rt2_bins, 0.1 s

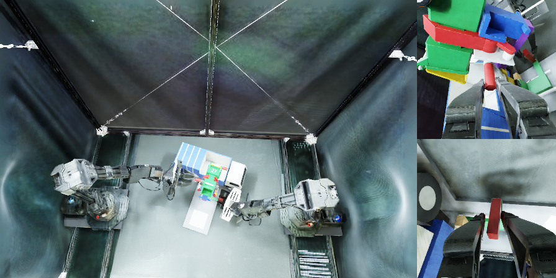R 57 -77 35, 35 39 -85, -90 39 -19, 18. L 113 42 179, -8 -97 -25, -65 24 -73, 13. Camera -218 11 1257, 44 -2 -90, 3 -100 3

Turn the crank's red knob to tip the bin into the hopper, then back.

0 128 128 128 128 128 128 188 127 128 128 128 128 128 255
